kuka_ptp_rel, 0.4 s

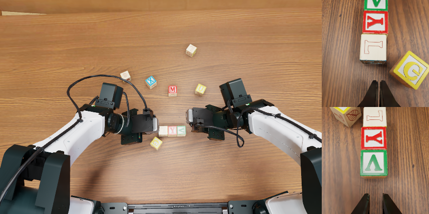R joints 17 95 45 -26 -37 -67, 257 -66 42, 2 64 -77, 100 -2 0, 11. L joints -12 95 44 -29 38 72, 248 87 40, 0 -64 -77, -100 -3 2, 1. Camera 68 36 788, 33 1 -94, -2 -100 -2

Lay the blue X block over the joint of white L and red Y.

R: PTP_REL {A1 0.04, A2 3.73, A3 11.49, A4 -1.47, A5 10.25, A6 19.64}
R: GRIP(69.8)
L: PTP_REL {A1 -1.51, A2 5.11, A3 15.59, A4 -3.30, A5 -8.48, A6 -20.09}
L: GRIP(41.7)
